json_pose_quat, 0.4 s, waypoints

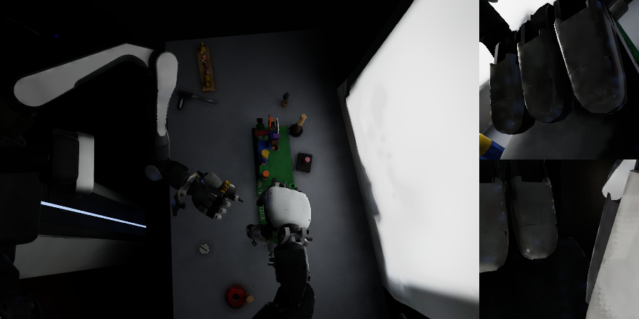R 406 -69 206, -68 27 -68, -43 -90 8, 45, tips 32 107 70, 35 36 77, 22 72 5, 35 72 -11, 50 70 -24. L 338 -5 201, 67 24 71, 68 -59 -44, 34, tips 36 -101 73, 37 -41 74, 19 -71 12, 34 -70 -2, 41 -78 -26. Camera 358 -130 866, 3 29 -96, 99 -11 0
{"right": {"position": [0.406, -0.069, 0.206], "rotation": [0.053, -0.891, 0.217, 0.394], "gripper": 0.045, "thumb": [0.032, 0.107, 0.070], "index": [0.035, 0.036, 0.077], "middle": [0.022, 0.072, 0.005], "ring": [0.035, 0.072, -0.011], "little": [0.050, 0.070, -0.024]}, "left": {"position": [0.338, -0.005, 0.201], "rotation": [0.447, -0.378, 0.062, -0.808], "gripper": 0.034, "thumb": [0.036, -0.101, 0.073], "index": [0.037, -0.041, 0.074], "middle": [0.019, -0.071, 0.012], "ring": [0.034, -0.070, -0.002], "little": [0.041, -0.078, -0.026]}}

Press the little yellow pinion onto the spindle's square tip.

{"right": {"position": [0.392, -0.035, 0.218], "rotation": [0.126, -0.771, 0.274, 0.561], "gripper": 0.041}, "left": {"gripper": 0.000}}
